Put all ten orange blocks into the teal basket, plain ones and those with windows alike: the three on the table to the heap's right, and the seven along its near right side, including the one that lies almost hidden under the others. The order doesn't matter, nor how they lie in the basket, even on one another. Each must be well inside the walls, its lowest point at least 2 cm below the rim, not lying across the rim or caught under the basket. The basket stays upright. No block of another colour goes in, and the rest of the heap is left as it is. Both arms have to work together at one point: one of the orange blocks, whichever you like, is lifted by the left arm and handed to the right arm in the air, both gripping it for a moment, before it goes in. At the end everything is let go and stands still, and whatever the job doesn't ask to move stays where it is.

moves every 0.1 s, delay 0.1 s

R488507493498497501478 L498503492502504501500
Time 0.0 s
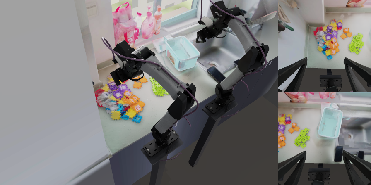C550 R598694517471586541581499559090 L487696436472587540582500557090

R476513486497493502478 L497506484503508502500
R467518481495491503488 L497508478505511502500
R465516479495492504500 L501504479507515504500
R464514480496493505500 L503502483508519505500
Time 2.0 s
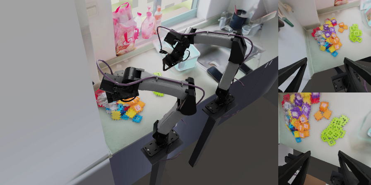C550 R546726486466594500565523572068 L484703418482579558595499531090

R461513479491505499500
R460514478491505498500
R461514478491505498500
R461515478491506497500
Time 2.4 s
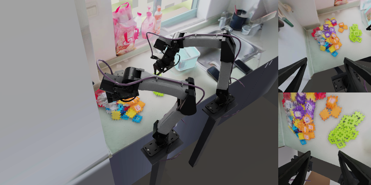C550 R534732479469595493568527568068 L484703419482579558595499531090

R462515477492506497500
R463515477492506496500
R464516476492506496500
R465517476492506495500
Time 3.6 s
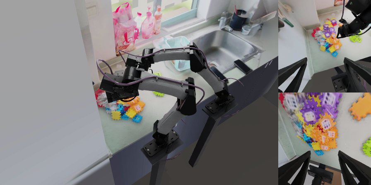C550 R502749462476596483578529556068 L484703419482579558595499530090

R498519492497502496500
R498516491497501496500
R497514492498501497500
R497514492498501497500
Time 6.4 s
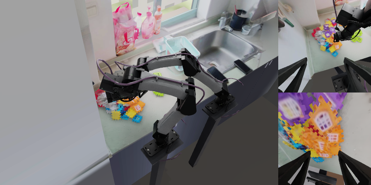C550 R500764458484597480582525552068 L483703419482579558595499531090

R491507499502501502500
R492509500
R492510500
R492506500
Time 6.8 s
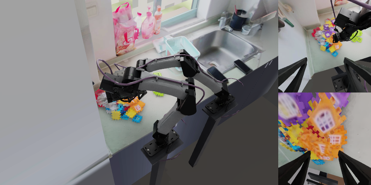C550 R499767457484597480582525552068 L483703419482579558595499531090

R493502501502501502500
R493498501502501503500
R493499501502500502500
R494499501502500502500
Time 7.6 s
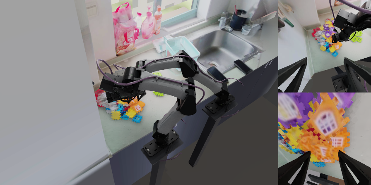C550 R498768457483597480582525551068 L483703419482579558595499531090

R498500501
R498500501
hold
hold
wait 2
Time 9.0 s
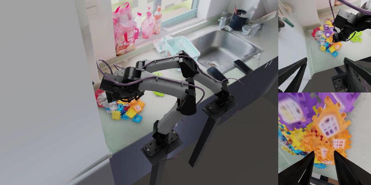C550 R496768458481597482582526552047 L483703419482579558595499531090

R503500499
R503500499
hold
hold
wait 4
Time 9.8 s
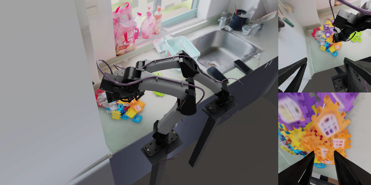C550 R497768458482597482582525552047 L483703419482579558595499531090

R496499501
R495499501
R494499501
R496500501
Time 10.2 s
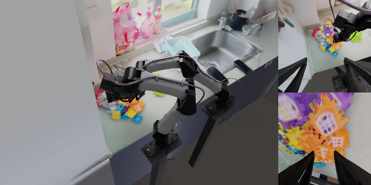C550 R498767457483597482582524552047 L483703419482579558595499531090

R496500501
R497500501
R498500501
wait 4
R501478502501498501490
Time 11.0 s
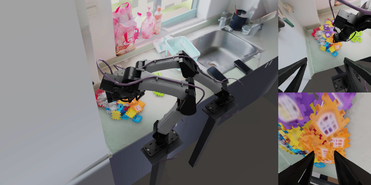C550 R497768457483597482582524552047 L483703419482579558595499531090

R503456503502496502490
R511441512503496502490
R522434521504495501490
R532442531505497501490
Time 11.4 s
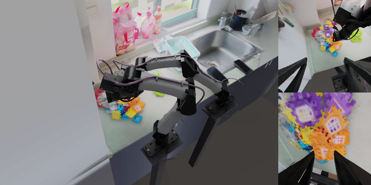C550 R496760458481596482580526554047 L483703419482579558595499531090

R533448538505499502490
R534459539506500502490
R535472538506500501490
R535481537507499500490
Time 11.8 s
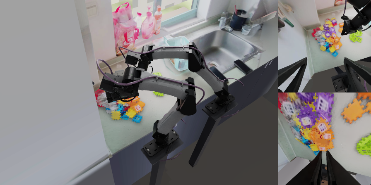C550 R504747469479596484580526553006 L483703419482579558595499531090

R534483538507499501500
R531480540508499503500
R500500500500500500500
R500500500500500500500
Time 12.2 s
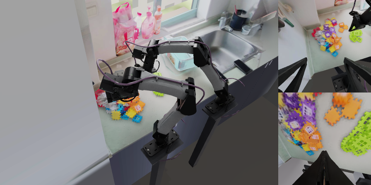C550 R514745479481597487582523552000 L483703419482579558595499531090

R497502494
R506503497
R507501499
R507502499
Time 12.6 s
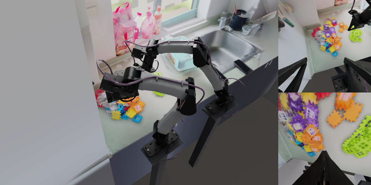C550 R511745479479597487581524553000 L483703419482579558595499531090

R505502496500493499540
R503503493501486501540
R500503491502480503540
R499504491502476504517
R497502491503474505509
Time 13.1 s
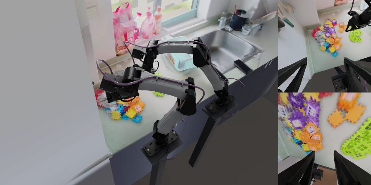C550 R512746478480597486575524561050 L483703419482579558595499531090

R495502490503473506500
R495503489503473506500
R495504488503472506500
R495505488503472506500
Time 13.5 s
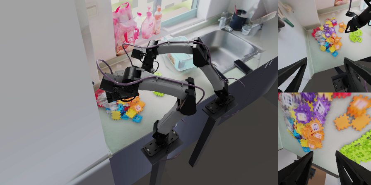C550 R510746476478596484558526577055 L483703419482579558595499531090

R496506488503472506500
R496507489503472507500
R496507489503473507500
R495506488504473507500
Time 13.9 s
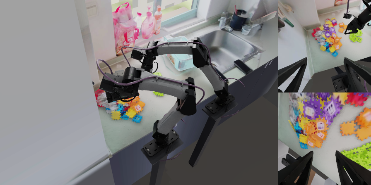C550 R509747475476595481536527590055 L483703419482579558595499531090

R494504488504472508500
R494504487504472508500
R495506488503472508500
R496507488503473507500
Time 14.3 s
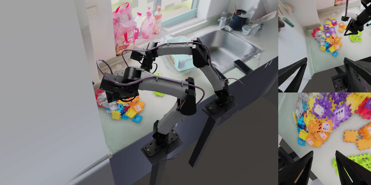C550 R508747473474594479511524596055 L483703419482579558595499531090

R495507488503473507500
R495507487504473508500
R495507486504472508500
R494506486504472509500
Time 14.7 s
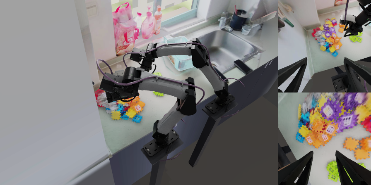C550 R506748471473593477487520597055 L483703419482579558595499531090

R494506486504473509500
R495509487502477507500
R496511488501482505500
R497512488501485504500
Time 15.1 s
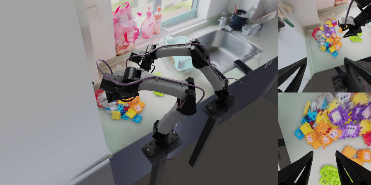C550 R505749469471592474465514592055 L483703419482579558595499531090

R497512488500488504500
R498511488500489503500
R498508490499491502500
R499506491499493502500
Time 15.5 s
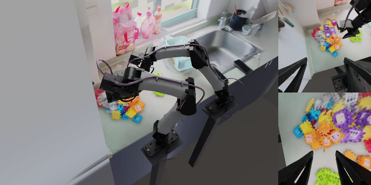C550 R504752468471592473455512589055 L483703419482579558595499531090

R500504492499495501500
R500502493499496501500
R500502492498497500500
R501502492498497500500
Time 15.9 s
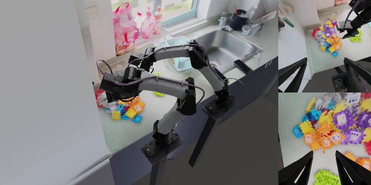C550 R503753468471592473453511588055 L483703419482579558595499531090

R501502493
R501502496
R501502498
hold
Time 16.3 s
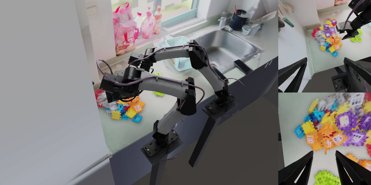C550 R503753466471591471451512586055 L483703419482579558595499531090

R501502500
hold
hold
hold
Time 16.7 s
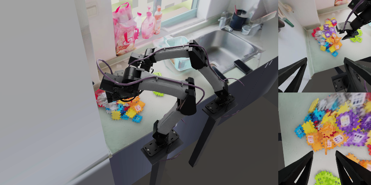C550 R504753466471591470451512586055 L483703419482579558595499531090

hold
R499509500
R499516500
R499520500
R497518500501501501500
R495513500
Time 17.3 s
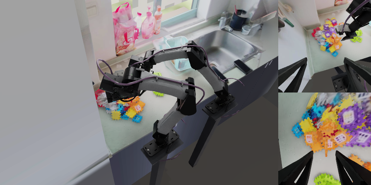C550 R504758466473591470451514586055 L483703419482579558595499531090

R494508500501501503500
R494507500
R496508501
R496508501
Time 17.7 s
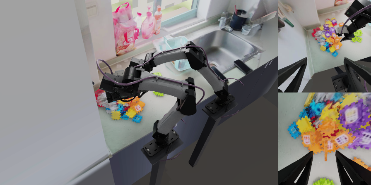C550 R504762465471591470450512586055 L483703419482579558595499531090

R497508500
R497505500
R498502500
R498500500
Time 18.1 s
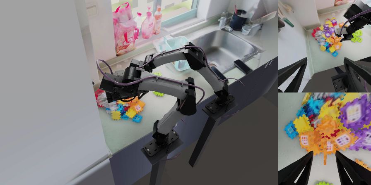C550 R504764465471591470450512586055 L483703419482579558595499531090

hold
hold
hold
hold
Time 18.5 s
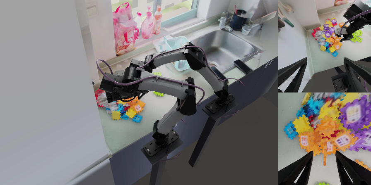C550 R503764465471591470450512586055 L483703419482579558595499531090

R499499501501501500460
R500500501501501500460
R500500502501501500463
R500500502501500500484
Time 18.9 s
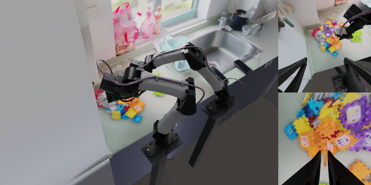C550 R503765465471591470451512586010 L483703419482579558595499531090

R499498502501500500496
R499498502
R499498502
R499491501
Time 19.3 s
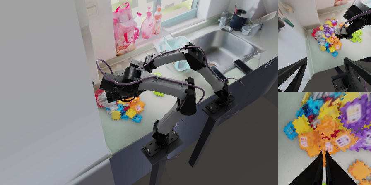C550 R503765465471591471451512586005 L483703419482579558595499531090

R499483501
R498483501
R498486500
R500490500
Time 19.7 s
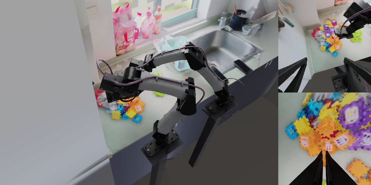C550 R503763465471591471451512586005 L483703419482579558595499531090

R500491500
R499491500
R499491500
R498491501
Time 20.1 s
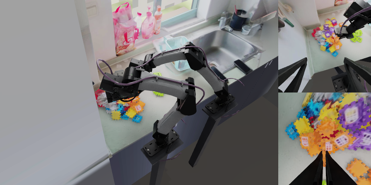C550 R503763465471591471451512586005 L483703419482579558595499531090

R497491501
R497491501
R498493500
R499495500
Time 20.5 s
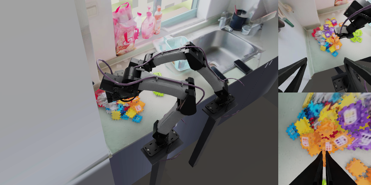C550 R503762466471591471451512586005 L483703419482579558595499531090

R500495500
R500496500
R500497500
hold
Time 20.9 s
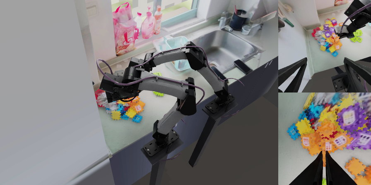C550 R503760466470591471451511587005 L483703419482579558595499531090

R501502500
R501503500
R501503500
R501503500
R501503500
R501503500
R501502500
R501502500
R505482506499503499496
R509462511499505499496
R515455521499509499496
R519453531499512500496
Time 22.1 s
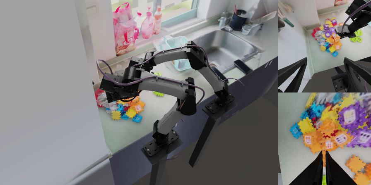C550 R505757466472592471452513587005 L483703419482579558595499531090

R524462538499515499496
R519479527498512498496
R522490524498512496496
R525495524497513495496
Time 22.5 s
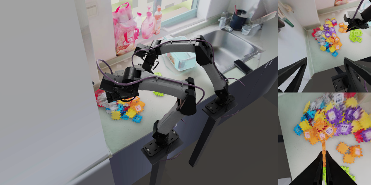C550 R509744477466591475463512592005 L483703419482579558595499531090

R529492531497516495496
R522490527498514498496
R521488529499515498496
R522488528498515498496
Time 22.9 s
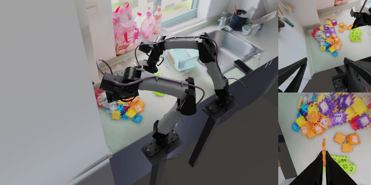C550 R517743485467591477475515596005 L483703419482579558595499531090

R525489531498516497496
R529488536498518497496
R531487537497520497496
R529488533497518497496
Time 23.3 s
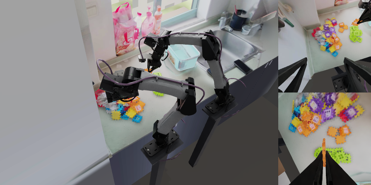C550 R523739494464591481489517598005 L483703419482579558595499531090

R528488532497519496496
R529489532497519496496
R527489531497518496496
R527486533497519497496
